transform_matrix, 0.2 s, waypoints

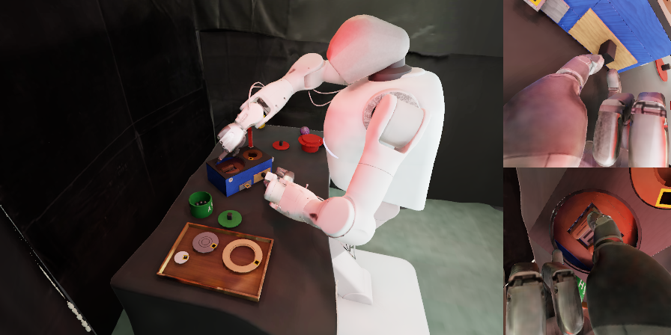R 567 30 130, 41 -29 -86, -60 -80 -2, 59, tips -52 -62 200, -50 -133 201, -24 -78 95, -3 -79 90, 15 -86 80. L 384 8 34, 81 -56 -17, -57 -82 0, 12, tips -43 84 192, -43 104 192, -26 77 97, -6 78 92, 12 85 81. Camera 159 968 784, 24 -78 -58, -95 -30 0
right matrix: 0.685 -0.599 0.414 0.567 -0.527 -0.800 -0.285 0.030 0.502 -0.023 -0.864 0.130; gripper: 0.059; thumb: -0.052 -0.062 0.200; index: -0.050 -0.133 0.201; middle: -0.024 -0.078 0.095; ring: -0.003 -0.079 0.090; little: 0.015 -0.086 0.080
left matrix: 0.142 -0.568 0.811 0.384 -0.096 -0.823 -0.560 0.008 0.985 0.002 -0.171 0.034; gripper: 0.012; thumb: -0.043 0.084 0.192; index: -0.043 0.104 0.192; middle: -0.026 0.077 0.097; ring: -0.006 0.078 0.092; little: 0.012 0.085 0.081

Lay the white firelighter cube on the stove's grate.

right matrix: 0.685 -0.599 0.415 0.567 -0.527 -0.801 -0.285 0.030 0.503 -0.024 -0.864 0.130
left matrix: 0.147 -0.567 0.810 0.379 -0.102 -0.824 -0.558 0.013 0.984 -0.001 -0.179 0.042; gripper: 0.030; thumb: -0.047 0.077 0.195; index: -0.045 0.112 0.195; ring: -0.006 0.079 0.092
